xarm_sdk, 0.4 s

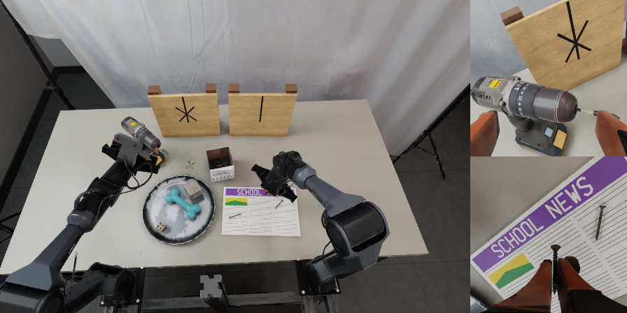R 257 -171 100, 11 12 -99, -66 -73 -16, 5. L 350 223 248, 89 -16 -44, -31 -90 -31, 80. Camera -130 -45 942, 53 -2 -85, -4 -100 0
right.set_servo_cartesian([256.5, -170.5, 100.4, -170.9, -0.2, -41.9])
right.set_gripper_position(42)
left.set_servo_cartesian([350.5, 222.9, 248.1, -144.8, -57.6, -49.8])
left.set_gripper_position(679)

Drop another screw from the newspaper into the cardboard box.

right.set_servo_cartesian([342.2, -77.4, 168.1, -161.8, -9.0, 0.4])
right.set_gripper_position(0)
left.set_servo_cartesian([386.2, 311.6, 184.6, -142.5, -61.0, -62.7])
left.set_gripper_position(685)
